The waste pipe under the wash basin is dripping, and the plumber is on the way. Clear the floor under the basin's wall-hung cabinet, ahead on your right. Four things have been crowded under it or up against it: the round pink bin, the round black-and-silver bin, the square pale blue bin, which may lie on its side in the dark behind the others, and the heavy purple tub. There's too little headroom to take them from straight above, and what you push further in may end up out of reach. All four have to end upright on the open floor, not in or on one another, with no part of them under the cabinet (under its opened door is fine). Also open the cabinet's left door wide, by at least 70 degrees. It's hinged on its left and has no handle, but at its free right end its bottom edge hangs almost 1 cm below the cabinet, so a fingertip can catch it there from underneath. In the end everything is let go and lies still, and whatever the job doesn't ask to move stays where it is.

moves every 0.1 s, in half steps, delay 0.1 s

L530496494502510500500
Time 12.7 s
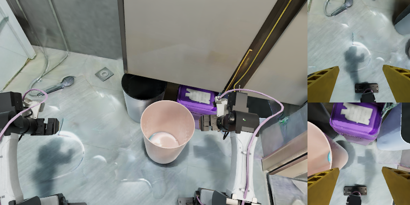C555 R576679349496588548600501506094 L398677342500589546600497505094

L559494487504518500500
L583492481504526500500
L563488480506518500500
L559486477506516500493
L565492478504518500493
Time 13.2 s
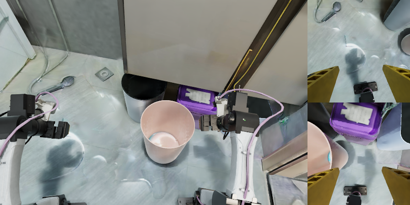C555 R576679349496588548600501506094 L410676340507587548599497490093

L579494476504522500500
L584492475504524500500
L578490474506520500500
L567490478506518502500
L567490478506516502493
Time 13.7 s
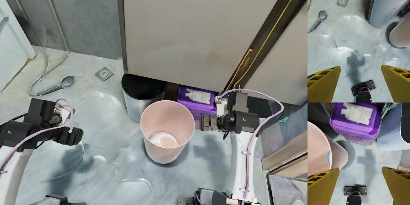C555 R576679349496588548600501506094 L427674336517586548595497470088

L569490482506518502493
L567488484508516500500
L569486488510516501500
L573482492510516499500
L580480497512518499500
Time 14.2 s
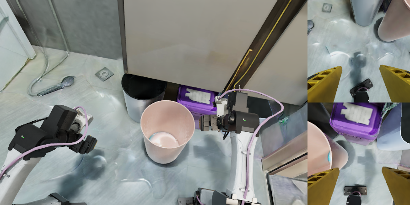C555 R576679349496588548600501506094 L443674330525586544588499453081

L556480505510510497500
L556480507512512497492
L564478504512514497492
L582476501514520497500
L568480504512516497500
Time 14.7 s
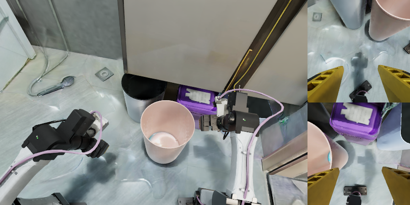C555 R576679349496588548600501506094 L457673327531585542580500440074

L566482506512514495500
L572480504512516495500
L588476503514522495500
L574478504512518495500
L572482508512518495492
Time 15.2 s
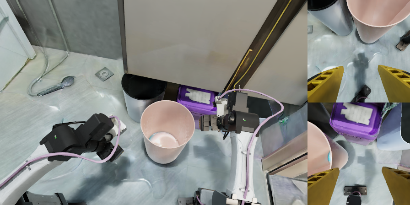C555 R576679349496588548600501506094 L471673325537584539571502430074

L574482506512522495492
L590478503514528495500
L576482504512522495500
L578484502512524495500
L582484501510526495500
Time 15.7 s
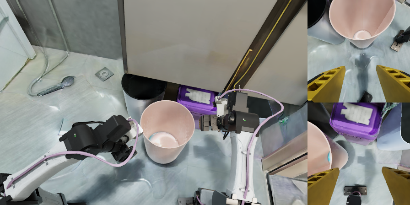C555 R576679349496588548600501506094 L486673324543583536559504420066

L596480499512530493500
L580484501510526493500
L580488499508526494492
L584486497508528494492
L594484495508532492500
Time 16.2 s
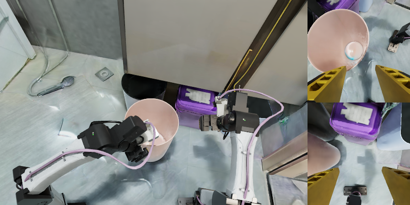C555 R576679349496588548600501506094 L500673324548581532547507412061

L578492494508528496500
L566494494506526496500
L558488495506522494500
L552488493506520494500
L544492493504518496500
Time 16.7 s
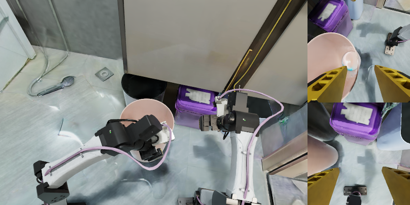C555 R576679349496588548600501506094 L513672324554580528534510406059

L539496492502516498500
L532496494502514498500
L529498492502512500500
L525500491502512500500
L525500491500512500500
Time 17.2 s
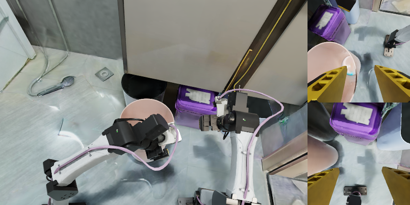C555 R576679349496588548600501506094 L519672324556579526528511405059

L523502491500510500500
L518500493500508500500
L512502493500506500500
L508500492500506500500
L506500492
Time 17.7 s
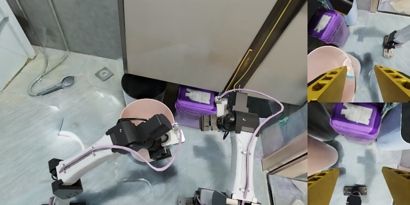C555 R576679349496588548600501506094 L522672324557578524525512404059

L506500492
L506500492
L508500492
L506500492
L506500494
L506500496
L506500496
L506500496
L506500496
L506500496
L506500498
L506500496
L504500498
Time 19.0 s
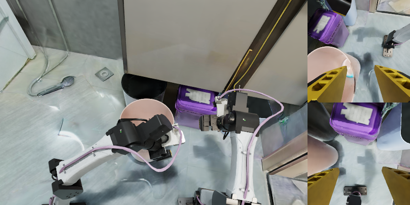C555 R576679349496588548600501506094 L522672323557579524524512404059

L504500498
L504500498
L504500498
L484512503498488506500
L462522506493474512500
L443534509491462518495
L425534512491454522495
L439530519495460514486
L457530524500466508488
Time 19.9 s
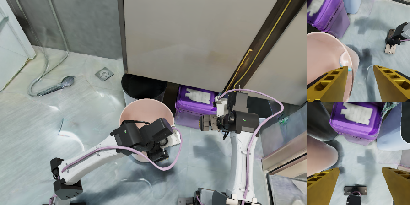C555 R576679349496588548600501506094 L517680324545586525535509407052

L480536527502476502483
L502530530506484496489
L509520527506490492494
L507512522507492490493
L503508518505494490493
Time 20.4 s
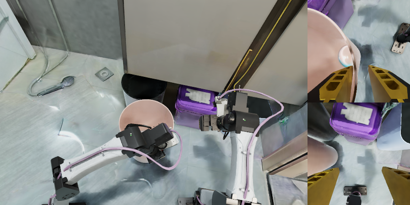C555 R576679349496588548600501506094 L515690326537589528543510410033

L501504516505494490500
L501498514505494490500
L499494512504494492500
L499492512504496492500
L497488510504496492500
